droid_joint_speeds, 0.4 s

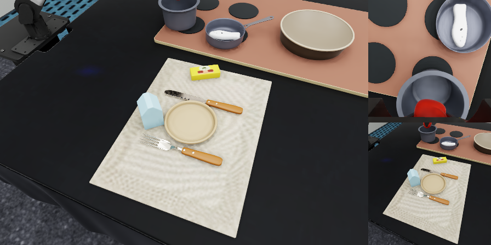R joints 28 136 141 -81 4 14, 410 220 118, 24 5 -97, 23 -97 1, 42. Camera 731 -447 468, -25 52 -82, 92 40 -2

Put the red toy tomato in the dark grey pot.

[0.00, -0.09, -0.45, 0.33, 0.01, 0.00, 1.00]
